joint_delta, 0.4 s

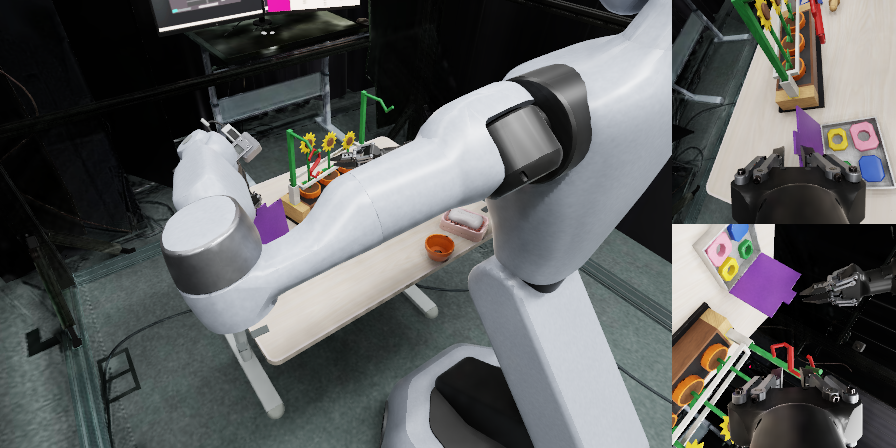R joints -32 61 -41 117 -86 -21 -40, 462 138 249, 75 61 -26, -12 51 85, 23. L joints 27 -12 18 -95 -21 12 44, 513 340 180, 43 -39 -81, -90 -27 -34, 22. Camera -252 611 825, 62 -41 -67, -56 -83 -1

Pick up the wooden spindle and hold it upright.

R516463504497521547536520 L500501500499500499500501
